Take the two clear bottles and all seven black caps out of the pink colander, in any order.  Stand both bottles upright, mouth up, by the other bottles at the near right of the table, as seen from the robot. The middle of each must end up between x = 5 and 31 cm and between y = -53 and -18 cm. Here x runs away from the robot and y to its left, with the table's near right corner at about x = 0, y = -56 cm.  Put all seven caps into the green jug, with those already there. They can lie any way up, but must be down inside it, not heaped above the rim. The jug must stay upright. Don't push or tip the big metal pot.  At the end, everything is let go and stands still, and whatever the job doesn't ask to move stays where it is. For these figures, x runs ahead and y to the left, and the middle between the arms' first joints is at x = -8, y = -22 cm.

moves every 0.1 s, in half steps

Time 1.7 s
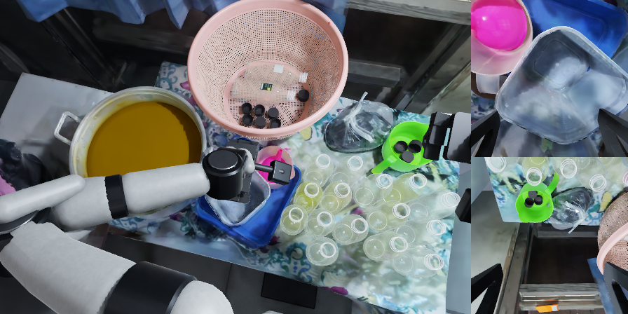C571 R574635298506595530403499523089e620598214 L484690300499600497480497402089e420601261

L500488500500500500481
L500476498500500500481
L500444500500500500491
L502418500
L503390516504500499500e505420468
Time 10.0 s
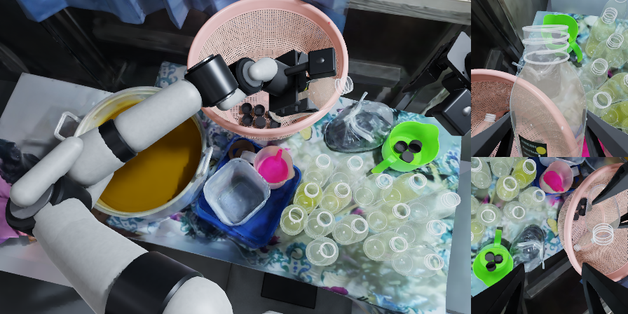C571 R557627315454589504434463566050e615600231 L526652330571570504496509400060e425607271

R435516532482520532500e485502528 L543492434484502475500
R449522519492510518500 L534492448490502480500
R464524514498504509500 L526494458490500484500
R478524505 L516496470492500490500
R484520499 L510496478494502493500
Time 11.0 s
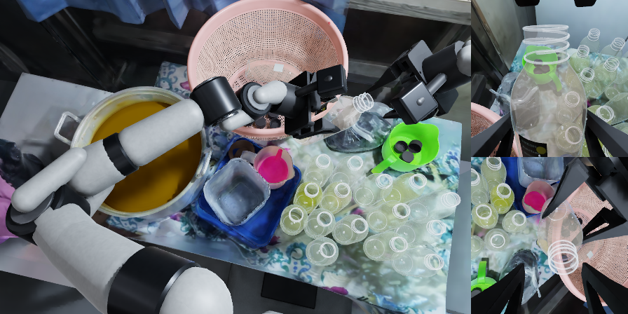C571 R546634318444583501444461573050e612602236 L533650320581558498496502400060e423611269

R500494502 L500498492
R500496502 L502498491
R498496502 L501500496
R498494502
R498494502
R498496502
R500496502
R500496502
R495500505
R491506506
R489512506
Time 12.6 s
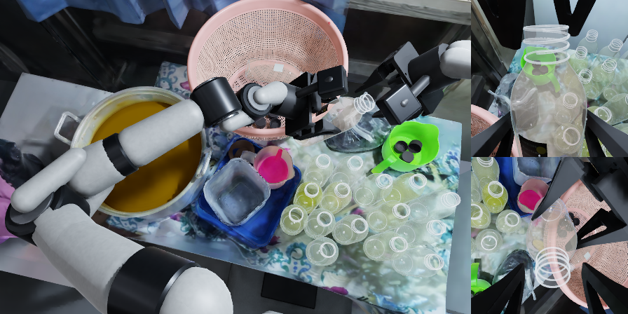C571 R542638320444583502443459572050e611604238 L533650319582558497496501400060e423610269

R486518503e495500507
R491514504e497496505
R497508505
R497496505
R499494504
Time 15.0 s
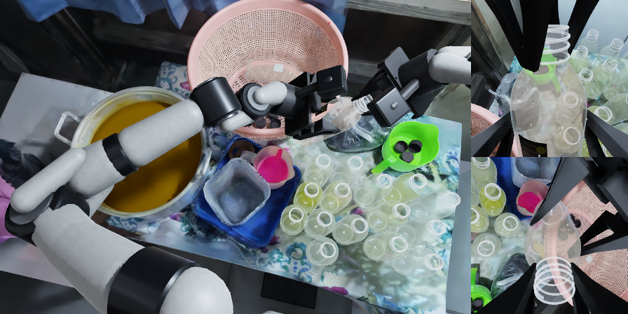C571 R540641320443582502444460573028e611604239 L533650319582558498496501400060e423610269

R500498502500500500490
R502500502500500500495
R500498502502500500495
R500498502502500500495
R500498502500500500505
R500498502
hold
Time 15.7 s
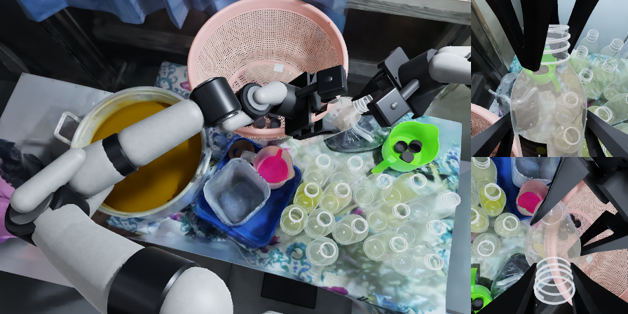C571 R540641320443582502444460573027e611604239 L533650319582558498496501400060e423610269

L500500500500500500520
L500500500500500500520
L500500500500500500513
hold
hold
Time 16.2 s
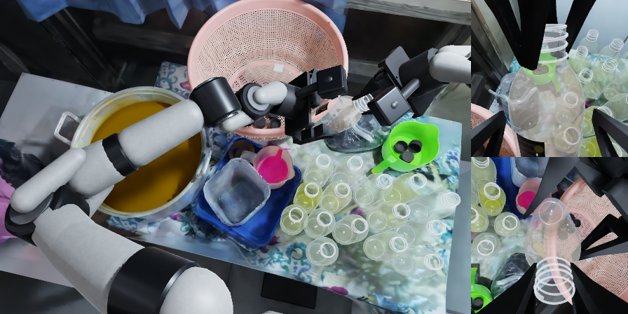C571 R540641320443582502444460573027e611604239 L533650319582558498496501400078e422610269

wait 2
R512504497 L490494500
R524506497 L482488500
R546512478499498494500 L458476513503498505500
R567514459496494489500 L440464527508498509500
R551512413491486479500 L439474568521496524500
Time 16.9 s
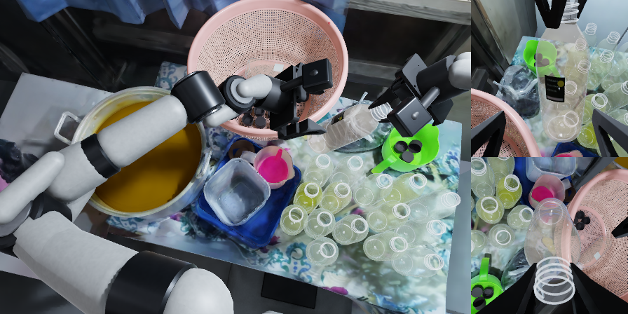C571 R549642314448585499439463570027e613601233 L525646322578562499496503400078e421605266

R523506378490478471500 L446494600532494536500
R507502359489472468500 L458508617535492542500
R510496367491474465500 L471510613535492540500
R511498377491478467500 L478514607533494540500
R508498386492478471500 L477516605533494540500
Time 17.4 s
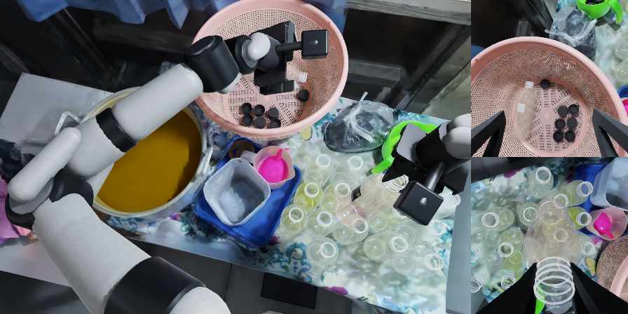C571 R550642281475595482417489555027e614588217 L514650349551583525495532405078e429604274

R510498404493482475500 L476522609533494540500
R509500418493486477500e481456451 L478532609533494542500
R507500435494488483500e479460459 L484564596528494537500
R506494450499490486500 L492586579525496529500
R506494470502494489500 L501610551516498517500
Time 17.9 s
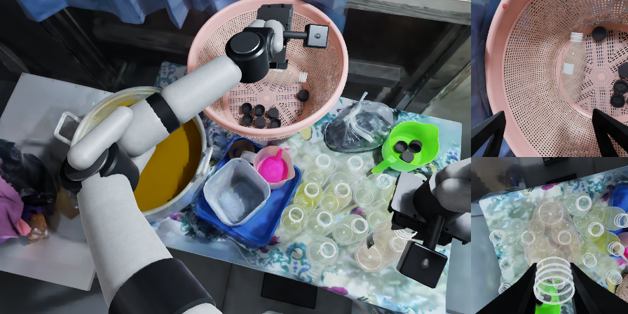C571 R552641264492597476411504545027e611580207 L509664373522585549487552416078e442610283

R503502475496496493500 L509626525506500509500
R503502487 L510622510
R500502492e486484493 L511610504
R501502494e484480491 L509590502
R501494506 L506582501
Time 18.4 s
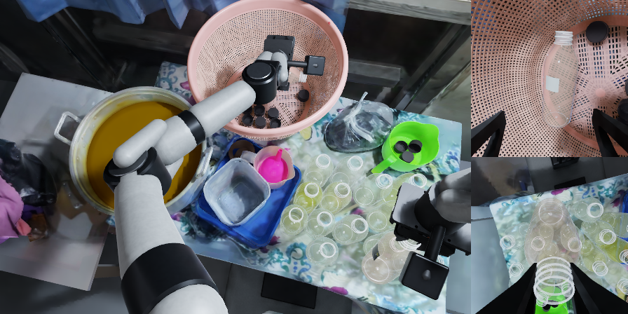C571 R553642261496596474411508545027e609577205 L511691376519585550485552416078e449624285

R497494505 L505564503
L505550503
L503530505
Re485482497 L501518506
Re485482497 L497506507
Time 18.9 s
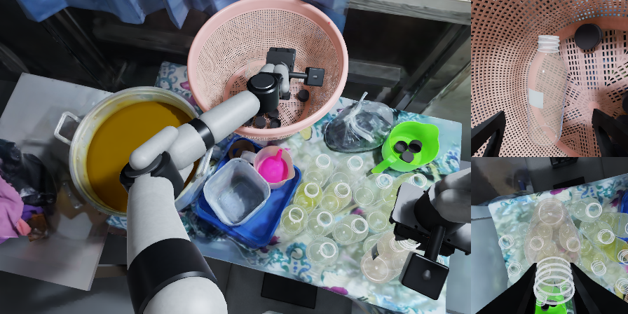C571 R553643261495596473411508545027e607576205 L512700375519585549485552416078e452629285

R499494504 L497502507
R495494503 L495500507
R496498501 L495500507
R496498501 L495500507
R496498501 L495500507
R496498501 L495500505
R496498501 L495500505
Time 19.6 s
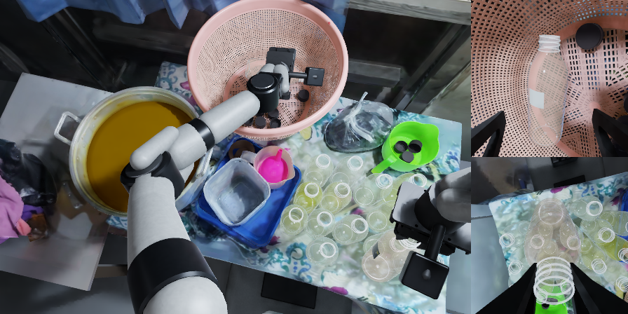C571 R553642262495596474411508545027e607575204 L512701376519585549485552416078e452630285

L497500503
L497500503
L497500503
L497500503
L497500503
L497500503
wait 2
R500512498 L493510508502500502495
R499522496502500500500 L489516515503500503495
R499554494504500499500 L479536527504500509493
R499580488502502500500 L477548538509502512500
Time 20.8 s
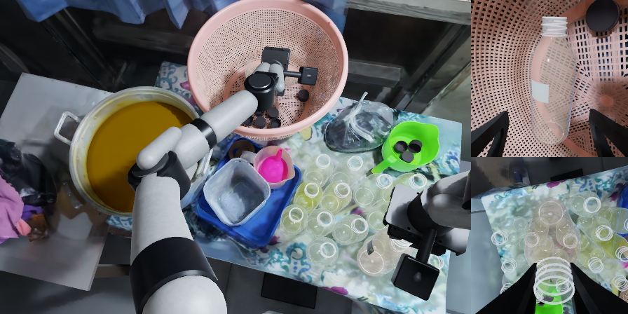C571 R552648262496598479410506544027e607575205 L507705381515583553482555419072e456631286

R498598482502502502500e501510512 L489554535506502507500
R497604484506500501500e499510516 L506556527500502502500
R499598486511500496500 L519546523
R499590486518502496500 L527538519
R492588465516500499500 L525528513
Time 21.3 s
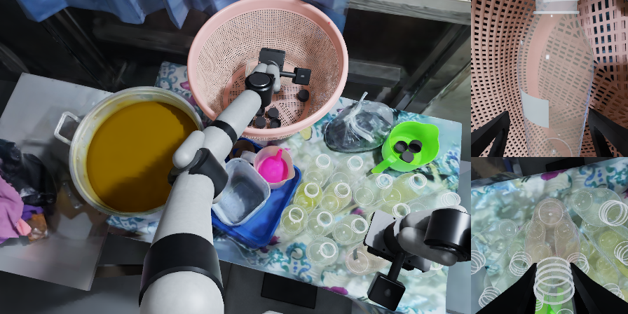C571 R551673258496599489410502544027e608579208 L506717389512583555480556420071e470636288

R493580467518500496500 L522524508
R495568475518500496500 L519518504
R497564476514502497500e497508517 L516514501
R499552484508502498500e498508527 L514508497
R503540497 L507506494
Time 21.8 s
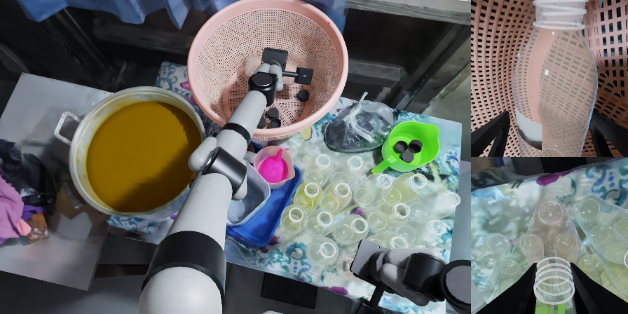C571 R549689252498600501411497545027e608582210 L507719391513582555480557420071e478638288

R508528509 L503504497
R505526495 L503502497
R503516493 L505502497
R507510494 L504500499
R507508496
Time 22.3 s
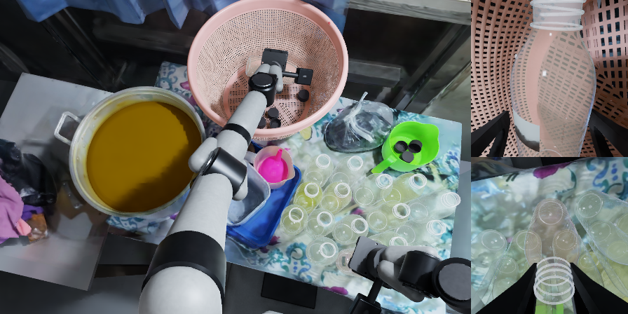C571 R549691253498600503411497545027e608584213 L507720391513582555480557420071e478638288

R507508496 L505502497
R505506495 L505502497
R505506495 L505500497
R505506495 L505500497
R505506495
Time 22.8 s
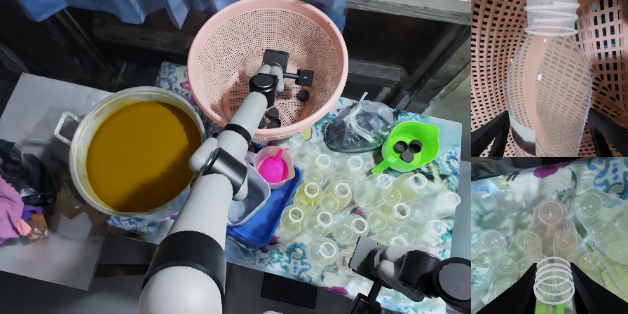C571 R549691253498600503411497545027e608584213 L508720390513583555480556420071e478639288

R505506495
R505506497
R505504497
R503504497
R503504497
R503504497
R505504497
R503504497
R503504497
R503504497
R503504497
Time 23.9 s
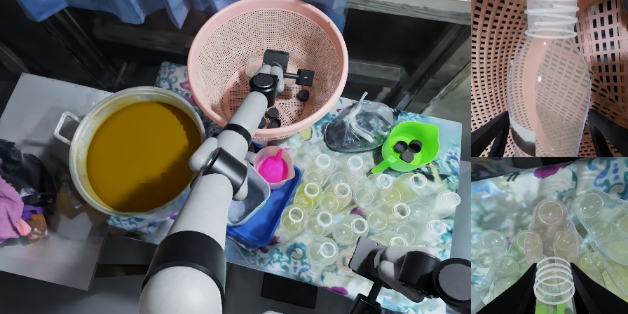C571 R549692253498600503411497545027e608584213 L508720390513583554480556420071e478638288

R503504497500500498522 L500500500500500500495
R503504497500500498522 L500500500500500500495
R503502497498500500514 L500500500500500500490
L500500500500500500490
L500500500500500500490
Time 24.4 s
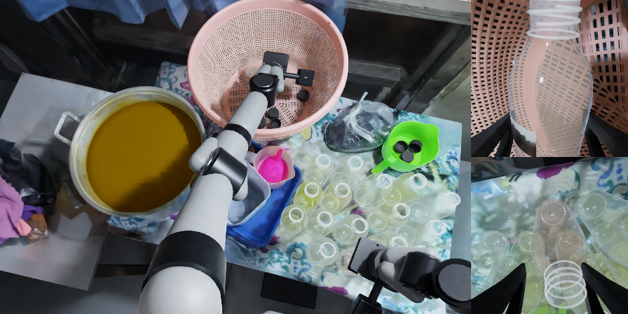C571 R550692253499600502411498545048e609584213 L508720390513583554480556420060e478638288

L500500500500500500490
L500500500500500500495
L500500502500500500495
L500494498500500500495
L497490495500500502505
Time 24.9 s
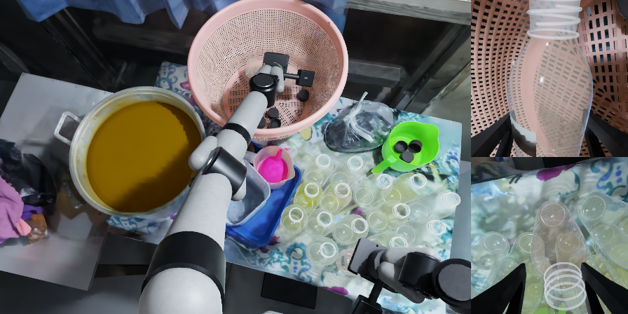C571 R550692252499600502411498545048e609584213 L509720389514583553479555419060e477637288

L489482494
L479476496
L472464496
L478452492
R500488500 L478442484
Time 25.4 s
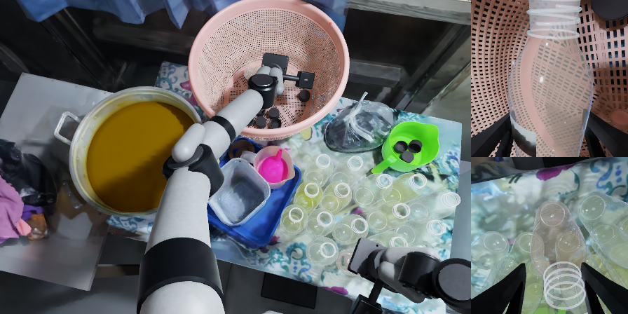C571 R550692252498600501410498544048e608584212 L507714384514584553479554419060e467630288

R500478500 L473434477
R500446502 L473414471501500496500
R500420502 L475396471498500492500
R503400524503504503500 L481374477494500489500
R507392541500508508500 L490366480488500484500
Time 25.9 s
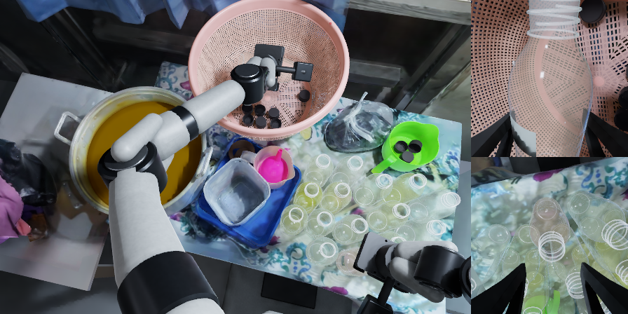C571 R548675255494600500411495546048e607578202 L505691375521585548482551416060e448616285

R513398571499512515500 L499364476488500480500
R516412586496516521500 L504366471485500479500
R518418594495518524500 L514378452480502474500
R509420588493514526500e499490543 L525388437479502468500
R504422587493512526500 L539416414474504465500
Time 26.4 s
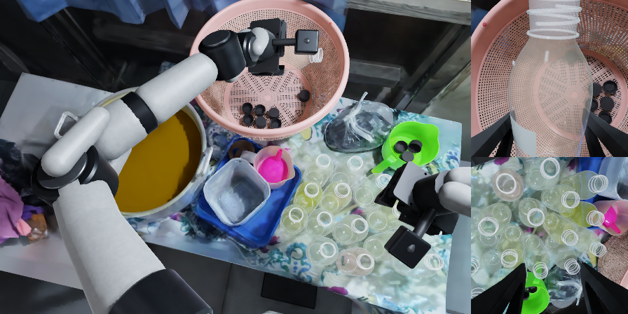C571 R552651278472596500423477559048e606575205 L511661361543585531492538408060e436601278

R508418594493514524500 L547438402472504463500
R506414595495514526500 L551462395472504463500
R506428587491514526500 L554476397472504463500
R503440581491512524500 L549490404474502467500
R498444578494510522500 L545490413477502470500
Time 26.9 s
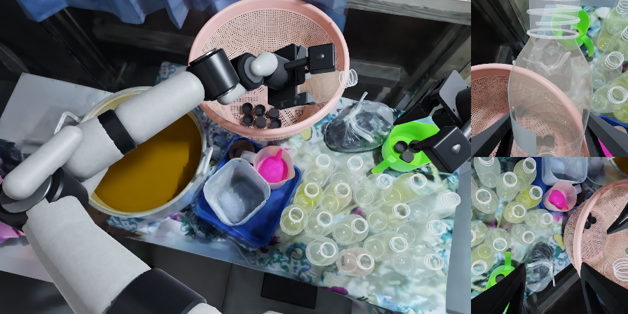C571 R554628303450586503439462570048e606576219 L525652334569572508497514401060e428599271

R488476568493506516500 L539488426482502475500
R481500565494504511500 L534490438485502477500
R473522547493500506500e500534555 L526494449488502482500e486518493
R477528534e501530543 L520500459489500486500
R485528517496500499500 L515498474492500490500
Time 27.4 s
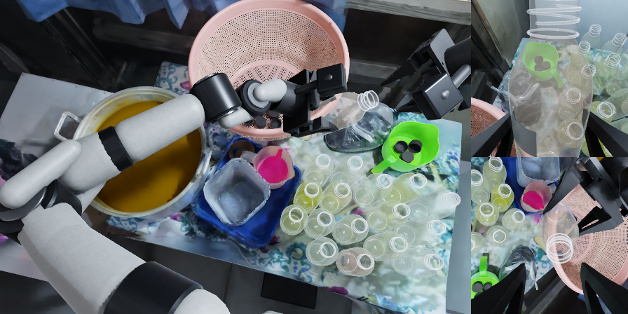C571 R549627317443582502444459572048e605582232 L533651320580560498496502400060e425602269

R492524510 L507498486497500495500
R497512505 L505496495
R501508504 L503496497
R502506502
R502506500
R502506500
R502506500
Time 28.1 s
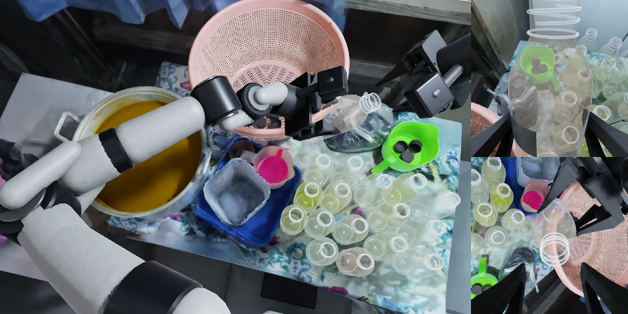C571 R548629318443582502444459572048e605583233 L533650319581558497496501400060e424602269

R500506500
R502506500
R500506500
R500506500
R500504500
R500504500
R500504500
R500504500
R500504500
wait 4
R496506499
